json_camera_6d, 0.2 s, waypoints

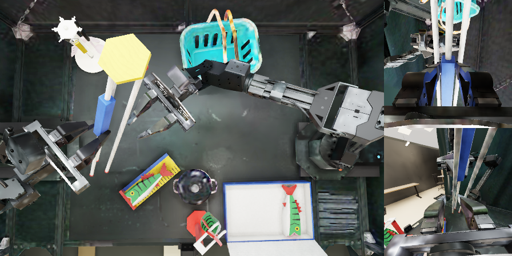R -114 -5 556, -75 62 -23, -65 -76 8, 30. L -181 2 500, 70 -57 44, -67 -73 12, 20. Camera 888, 1 -9 -100
{"right": {"position": [-0.114, -0.005, 0.556], "rotation": [0.121, -0.209, -0.970, -0.651, -0.755, 0.082], "gripper": 0.030}, "left": {"position": [-0.181, 0.002, 0.500], "rotation": [-0.252, 0.376, 0.892, -0.669, -0.734, 0.120], "gripper": 0.020}}

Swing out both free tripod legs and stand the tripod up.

{"right": {"position": [-0.114, -0.006, 0.555], "rotation": [0.124, -0.205, -0.971, -0.650, -0.756, 0.077], "gripper": 0.030}, "left": {"position": [-0.171, 0.003, 0.495], "rotation": [-0.256, 0.333, 0.907, -0.656, -0.750, 0.090], "gripper": 0.000}}
